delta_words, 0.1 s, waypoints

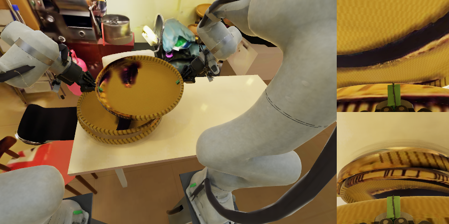R 118 529 644, -60 79 -11, 21 3 -98, 0. L -272 537 545, 57 81 13, -22 0 98, 0. Camera 713, 9 77 63, 99 -11 0

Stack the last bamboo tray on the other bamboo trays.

R left 70 up 10 near 30 tipnear 2 tipleft 1 L left 20 up 10 near 10 tipaway 1 tipright 3 open 1
